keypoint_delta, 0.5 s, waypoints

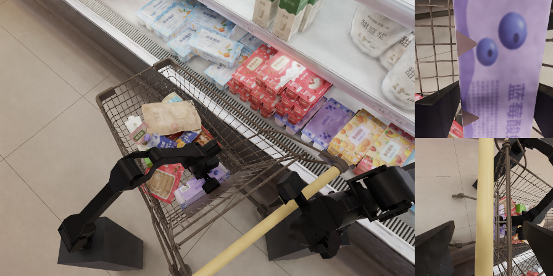R 175 691 129, -58 81 -2, -55 -38 74, 79. L -11 1160 373, 19 98 -10, 57 -19 -80, 62. Camera 1206, 0 90 44, 100 0 0

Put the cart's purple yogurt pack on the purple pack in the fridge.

R500500500503502497498498503 L488360518478508532524492467
